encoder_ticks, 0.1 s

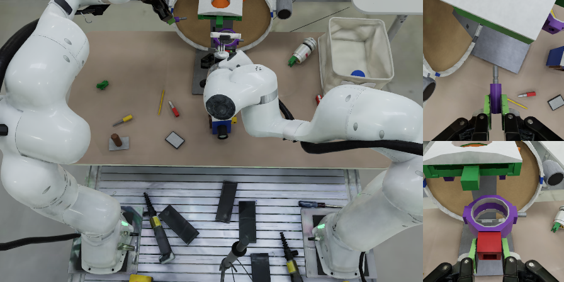R joints 46 -10 9 -127 -70 131 102, 462 1 276, 87 -5 -49, -5 -100 0, 31. L joints -17 -2 1 -99 -16 109 55, 563 172 322, 12 -32 -94, -93 -37 1, 15. Camera -245 18 1165, 42 2 -91, 2 -100 -1
2567,1937,2149,605,1246,3538,3209,31,1852,2028,2060,923,1863,3290,2678,15

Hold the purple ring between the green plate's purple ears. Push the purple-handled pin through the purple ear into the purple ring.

2557,1984,2140,657,1238,3563,3189,0,1858,2057,2067,957,1831,3269,2742,0
